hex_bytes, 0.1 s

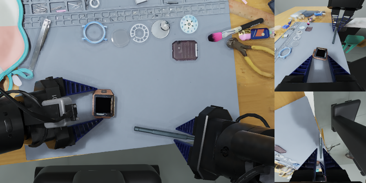R 158 685 -85, -26 96 5, -17 0 -98, 21. L -2 695 -25, 86 49 17, 19 0 -98, 56. Camera 707, 11 99 0, 99 -11 0

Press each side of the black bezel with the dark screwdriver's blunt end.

80580181780180F7FDD798008008008008008007D9
